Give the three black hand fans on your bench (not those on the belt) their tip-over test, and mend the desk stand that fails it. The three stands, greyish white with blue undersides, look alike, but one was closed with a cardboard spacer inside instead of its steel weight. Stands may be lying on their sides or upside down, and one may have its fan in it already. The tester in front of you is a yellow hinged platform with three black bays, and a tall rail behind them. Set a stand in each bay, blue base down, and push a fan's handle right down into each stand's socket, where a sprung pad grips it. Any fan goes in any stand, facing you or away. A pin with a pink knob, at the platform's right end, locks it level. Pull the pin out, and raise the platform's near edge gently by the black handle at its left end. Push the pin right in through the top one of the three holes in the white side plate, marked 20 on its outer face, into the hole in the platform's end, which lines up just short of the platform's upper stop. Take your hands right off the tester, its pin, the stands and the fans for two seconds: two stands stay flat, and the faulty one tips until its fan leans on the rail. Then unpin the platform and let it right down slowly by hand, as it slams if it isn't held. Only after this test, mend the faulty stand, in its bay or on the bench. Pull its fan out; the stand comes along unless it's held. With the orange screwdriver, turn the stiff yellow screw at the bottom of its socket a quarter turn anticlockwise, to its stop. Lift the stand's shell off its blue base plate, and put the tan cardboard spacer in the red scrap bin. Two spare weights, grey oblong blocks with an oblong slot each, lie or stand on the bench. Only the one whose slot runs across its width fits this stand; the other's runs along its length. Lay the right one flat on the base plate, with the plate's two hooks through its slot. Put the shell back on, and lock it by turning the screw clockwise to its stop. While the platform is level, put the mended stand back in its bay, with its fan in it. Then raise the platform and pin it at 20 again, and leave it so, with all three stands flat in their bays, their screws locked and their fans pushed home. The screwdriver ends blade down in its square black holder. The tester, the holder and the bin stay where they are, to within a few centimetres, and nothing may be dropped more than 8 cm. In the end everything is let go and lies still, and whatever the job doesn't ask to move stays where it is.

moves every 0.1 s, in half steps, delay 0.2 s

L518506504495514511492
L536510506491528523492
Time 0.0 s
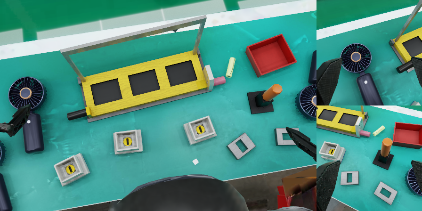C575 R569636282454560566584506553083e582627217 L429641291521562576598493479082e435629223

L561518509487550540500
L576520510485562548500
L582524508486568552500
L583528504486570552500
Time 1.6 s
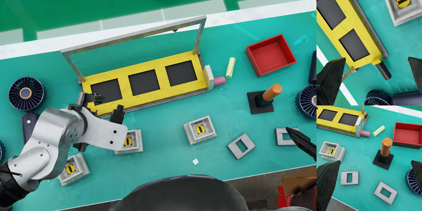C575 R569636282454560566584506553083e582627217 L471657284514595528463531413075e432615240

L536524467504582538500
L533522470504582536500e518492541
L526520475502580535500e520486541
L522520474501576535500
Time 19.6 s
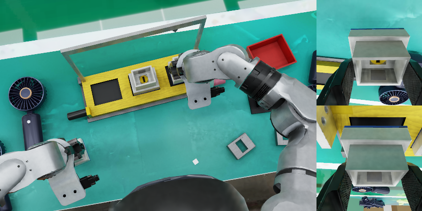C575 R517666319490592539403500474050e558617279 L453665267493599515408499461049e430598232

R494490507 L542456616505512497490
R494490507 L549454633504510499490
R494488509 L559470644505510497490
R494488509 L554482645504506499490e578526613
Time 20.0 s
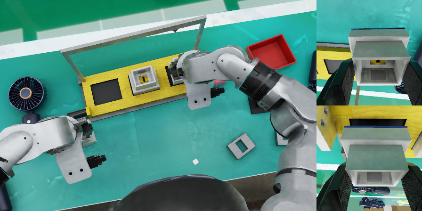C575 R517666319490592539403500474050e558618279 L459660280495598517405500469049e432600242

R494488507 L540506615502506500490e577528589
R494488507 L519518592502502502490
R494488507 L494520554503498505490
R494488509 L497514530
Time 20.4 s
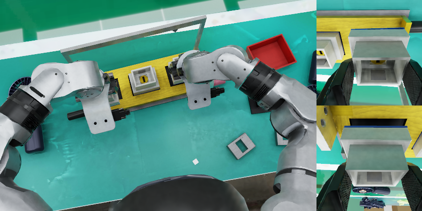C575 R517666319490592539403500475050e558618279 L470661301497599515403501476049e444605260

R494490509 L493506515506498501490
R494488509 L500504510
R494488507 L504500511
R494488507 L506498511
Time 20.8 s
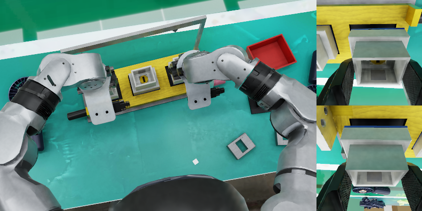C575 R517666319490592539403500475050e558618279 L469666305495599515403499475049e448608264

R494488507 L506494511
R494488507 L504490511
R494488507 L504488511
R494488509 L504488511
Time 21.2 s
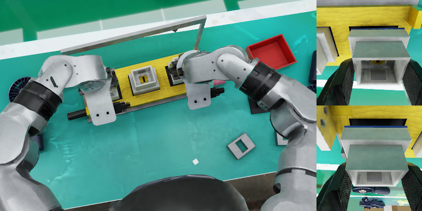C575 R517666319490592539403500474050e558618279 L469667305495599515403499475049e449608264

R494488509 L504488511
R496490507 L504488511
R494490507 L504488511
R494490507 L504490511
R494490507 L504490511
R494490507 L504490509
R494490507 L504490509
R496490507 L504488509
R497492505 L502490509
R499496504 L504490509
L502490509
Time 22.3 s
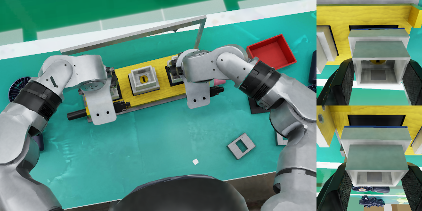C575 R516666320489591539403500475050e557617279 L469667305495599515403499475049e449609264

L505490507
L505490507
R498504502 L507492514
R496512501 L508496518
R496518501 L507504516
R500522498 L503508513
R505524497 L500504510
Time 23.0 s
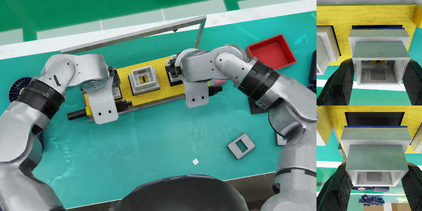C575 R515666320489591540403499475050e557618279 L470668306495599515403499475049e450609264

R505524497 L500500508
R502518498 L501500506
R502512498 L503506505
R503508497 L503506505
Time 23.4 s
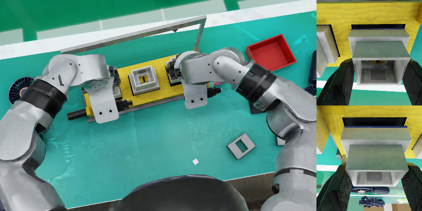C575 R515669320489591540403499475050e556619279 L470670306495599516403499475049e450610265

R503506497 L501502506
R503512497 L502502502502500500490
R503518497 L502504498500502500490
R503518495 L502502500
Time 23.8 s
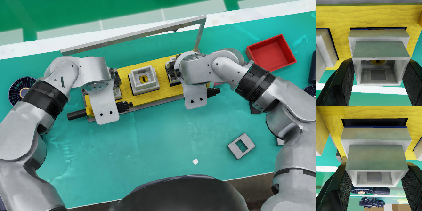C575 R515669320489591540403499475050e556619279 L470671306495599516403499475049e451611265

R503514495
R503510495
R501508496 L504498501
R501506496
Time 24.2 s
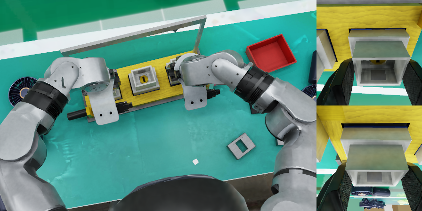C575 R516671320489591540403499475050e556620278 L469672306495599516403499475049e451611265

R501506496
R503506497
R503506497
R503506497
R503506497
R503504497
hold
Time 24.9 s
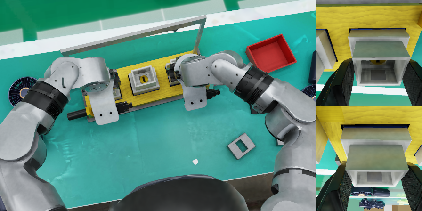C575 R516672320489591540403499475050e556620278 L469672306495599516403499475049e451611265

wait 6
R502502498498500498526 L500500502500498500526
R500502498498500498526 L500500502500498500526
R500502500498500500522 L500500502500498500522
R498500500500500502505
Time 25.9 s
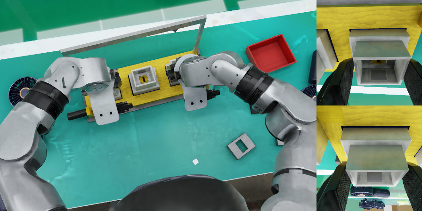C575 R516672320489591540403500475061e556620278 L470672306495599516403499476061e451611265

R496498501
R496498501
R495496503
R497466493 L499470496
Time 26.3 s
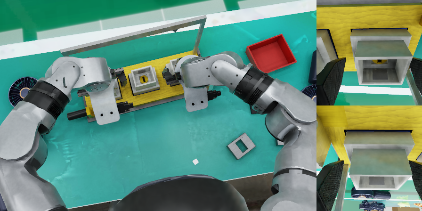C575 R516673320490591540403501475074e556620278 L470672306495599516403499476074e451611265

R501436486 L502442490
R507434485500520518500 L498440483499478487500
R510448492499538533500 L499458477499458475500
R529458500496560546500 L484474472497434467500
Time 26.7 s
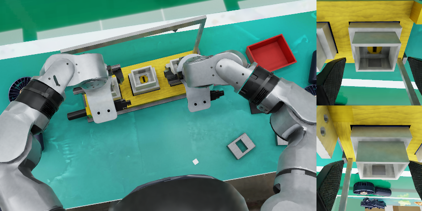C575 R518667318491591540403501476074e559619277 L469666306494598516404499473074e448608263

R540454505497570551500 L481482465496424462500
R559452509497576553500 L467488464496416464500
R565452510499576553500 L463492463495416466500
R572452516499576551500 L462498467494416470500
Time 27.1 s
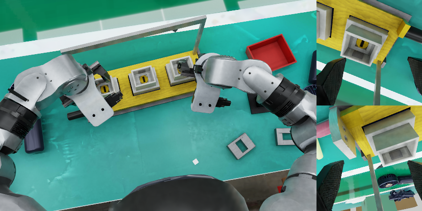C575 R526663317486590541403479512074e568621271 L464662300505599515423513438074e440607255

R573450520501578551500 L459500471494414470500
R576452527503578550500 L456504476493412474500
R579454530503578550500 L451506481495410476500
R583458531503578550500 L451508489496410479500e487508464
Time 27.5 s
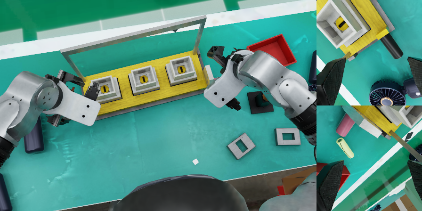C575 R539658318483587546428457554074e577623262 L455662294513598516468520407074e433607245

R588460529503580550500 L447508490496410483500e490510471
R592464526504580548500 L446504496495410485500
R595470523506580548500 L441500497497408487500
R595480515505580550500 L441506491494406489500
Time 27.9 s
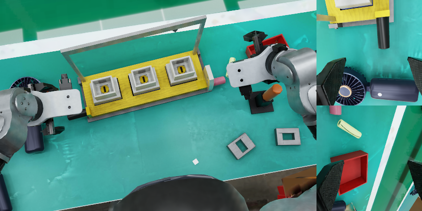C575 R554653321483582554473443578074e581624256 L447664292515597520523517404074e431608239

R596488511505580550500 L439508487492406492500
R596500503506580548500 L441508487489404494500
R595510496506578548500 L446510484488406491500
R591524485506578548500 L447512480488406491500
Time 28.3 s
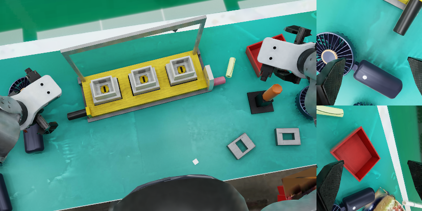C575 R569652323488577562528442577074e580628252 L438665291509597524570511430074e431609238

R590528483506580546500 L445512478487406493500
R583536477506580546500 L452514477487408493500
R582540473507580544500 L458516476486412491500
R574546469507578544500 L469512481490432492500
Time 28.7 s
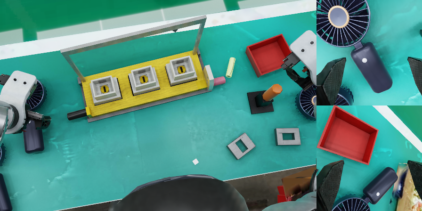C575 R583656321497573568574456551074e577634249 L430667289501598521597504478074e432613241

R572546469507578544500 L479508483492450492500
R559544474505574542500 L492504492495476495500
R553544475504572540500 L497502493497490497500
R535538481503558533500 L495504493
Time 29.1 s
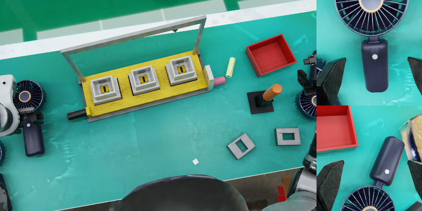C575 R595664317510572569597479508074e571640249 L426669287499599515599499516074e434616244

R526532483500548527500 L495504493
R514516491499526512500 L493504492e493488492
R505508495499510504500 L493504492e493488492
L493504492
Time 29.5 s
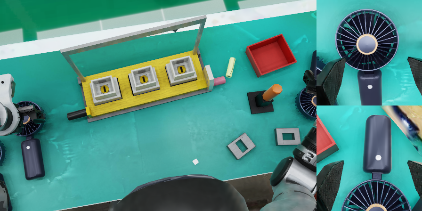C575 R600670314519573566596499474074e565642253 L426669287500599514598498518074e434616245

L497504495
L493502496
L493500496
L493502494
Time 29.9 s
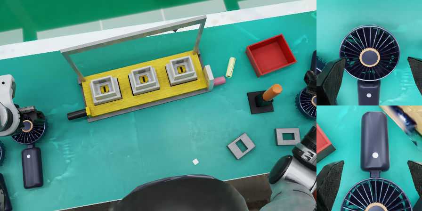C575 R601671314520573565595501470074e565642253 L426669287500599514598497518074e434615245

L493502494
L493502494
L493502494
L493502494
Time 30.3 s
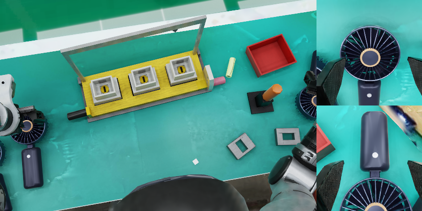C575 R601671314520573565596500471074e565642253 L426669287500599514598498518074e434614245

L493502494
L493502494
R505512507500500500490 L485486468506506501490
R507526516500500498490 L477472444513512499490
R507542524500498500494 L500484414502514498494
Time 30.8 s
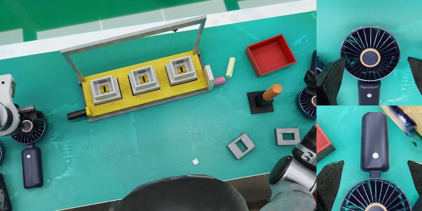C575 R601671314520573565596499471073e565642254 L426669286500599514598498518072e433614243

R506546528 L527502404488510497500
R505536524 L537522426480504498500e492486461
R506524518 L524524456479500502500e499492494
R506508510 L511522480485498503500
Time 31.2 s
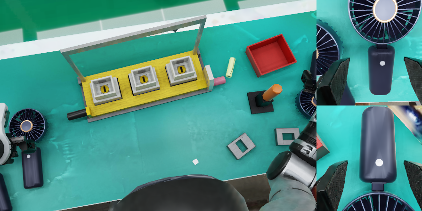C575 R601678318520574565596498473065e564641256 L425669270501600510599498514064e429611230

R503502505 L503518478489498502500
R503496505 L495508485495498503500
R503494505 L496504489
R501496504 L496502491
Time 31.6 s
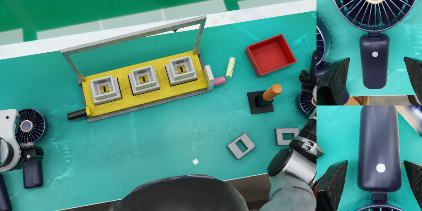C575 R602680319520574565596498473065e564640257 L428671267500600504599499514064e429611230

R501494504 L496502491
R501494504 L494502489
R501494504 L494502490
R501494504 L494502490
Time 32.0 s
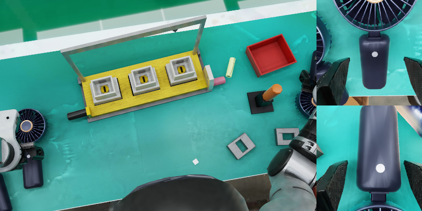C575 R602681319520574565596498473065e564640257 L428672267500600504599499514064e429611230

R501494504 L494502490
R501496504 L492502490
L494502490
L494502490
L492502490
